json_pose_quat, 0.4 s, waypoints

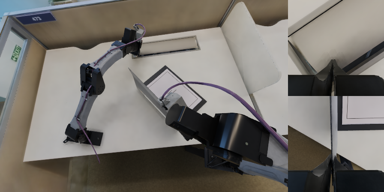R 113 -106 230, 30 26 -92, 75 -65 6, 2. L 626 170 19, 68 -25 -68, -34 -94 1, 0. Camera 51 2 715, 32 11 -94, 14 -99 -7
{"right": {"position": [0.113, -0.106, 0.230], "rotation": [0.057, -0.889, -0.411, -0.194], "gripper": 0.002}, "left": {"position": [0.626, 0.170, 0.019], "rotation": [0.072, 0.904, -0.159, 0.391], "gripper": 0.000}}

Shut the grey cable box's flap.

{"right": {"position": [0.130, -0.163, 0.224], "rotation": [0.066, -0.817, -0.542, -0.186], "gripper": 0.000}, "left": {"position": [0.623, 0.168, 0.008], "rotation": [0.069, 0.903, -0.160, 0.392]}}
